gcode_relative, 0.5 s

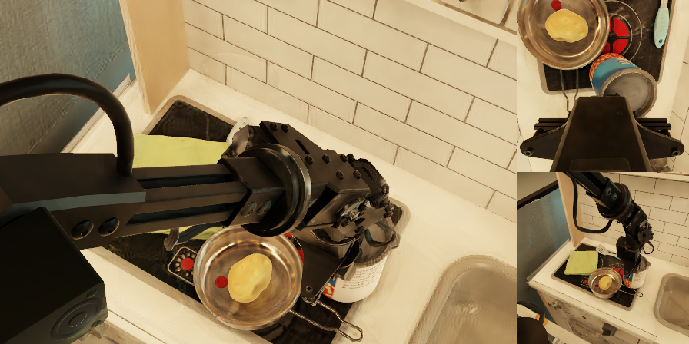R 278 -84 94, 21 -1 -98, 98 4 21, 7. Camera 21 -169 651, 44 28 -85, 54 -84 0

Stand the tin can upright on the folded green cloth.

G91 G1 X-0.7 Y0.4 Z27.4 A0.1 B0.7 C0.1 S0.0
